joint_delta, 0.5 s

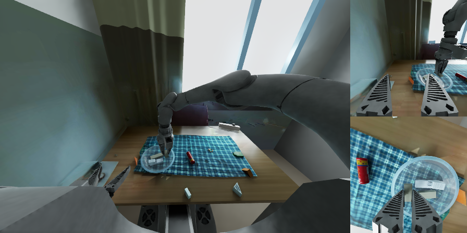R joints 14 1 -122 -63 -10 43 51, 255 72 52, 9 2 -100, -30 95 -1, 24. L joints 165 -6 -14 -148 -11 -8 -13, 58 291 165, 97 0 -24, 0 -100 0, 118. Base. Camera -243 25 586, 89 -3 -45, -3 -100 1

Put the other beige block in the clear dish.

R476510492517480499484496 B500500500
